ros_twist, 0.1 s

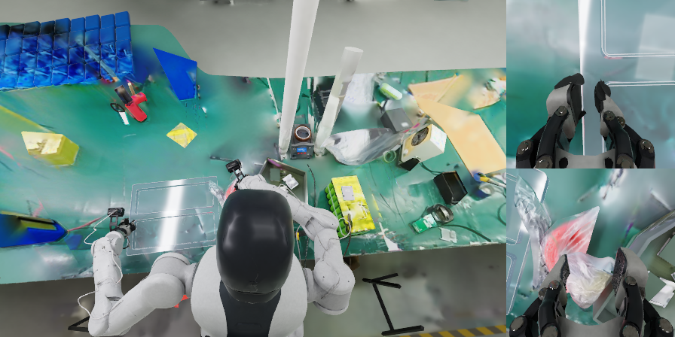R 458 67 146, 42 26 -87, 53 -85 0, 56. L 256 637 33, 60 10 -79, 14 -99 -2, 12. Camera 2 -17 1330, 41 2 -91, 4 -100 -1

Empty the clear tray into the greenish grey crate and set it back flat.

right_twist: {linear: {x: -0.007, y: 0.006, z: -0.005}, angular: {x: 0.03, y: 0.06, z: -0.01}}
right_gripper: {position: 0.056}
left_twist: {linear: {x: -0.060, y: 0.137, z: -0.005}, angular: {x: 0.00, y: 0.01, z: -0.03}}
left_gripper: {position: 0.000}
